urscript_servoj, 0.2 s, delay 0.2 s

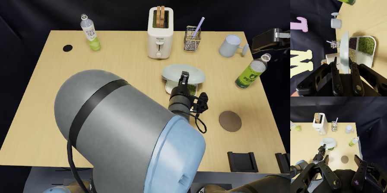R joints -72 -54 -111 -77 81 15, 379 -310 422, 48 -1 -88, 0 -100 1, 87. L joints -126 -125 -127 48 111 80, 488 -153 135, 90 -22 -38, -37 9 -93, 40. Camera 74 -8 740, 46 3 -89, 3 -100 -2
servoj([-1.2557, -0.9508, -1.9417, -1.3379, 1.4176, 0.2580]) # right
rq_move(1) # right
servoj([-2.2025, -2.1823, -2.2172, 0.8443, 1.9336, 1.4015]) # left
rq_move(138) # left

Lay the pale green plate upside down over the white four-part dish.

rq_move(0) # right
servoj([-2.2031, -2.1922, -2.2402, 0.8087, 1.9200, 1.3733]) # left
rq_move(116) # left
